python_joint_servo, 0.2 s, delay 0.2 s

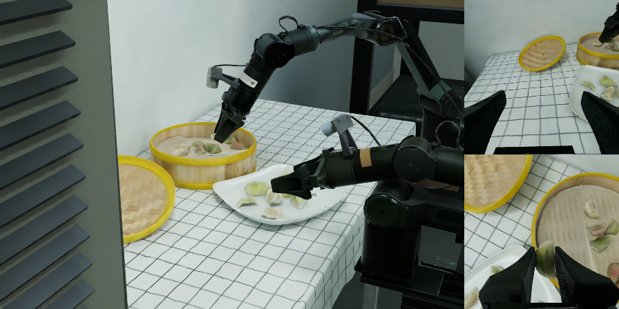R joints 44 128 -112 -14 50 26, 418 80 130, 46 22 -86, 44 -90 1, 25. L joints 0 0 0 -3 23 9, 174 297 160, 94 2 -33, -3 -99 -16, 99. Camera -156 1245 619, 39 -84 -38, -91 -42 0
right.servo_j([0.775, 2.237, -1.962, -0.243, 0.874, 0.452])
right.gripper.move(0.025)
left.servo_j([0.003, -0.008, 0.003, -0.045, 0.407, 0.157])
left.gripper.move(0.099)

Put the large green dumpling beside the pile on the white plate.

right.servo_j([0.866, 2.235, -2.000, -0.219, 0.977, 0.409])
right.gripper.move(0.020)
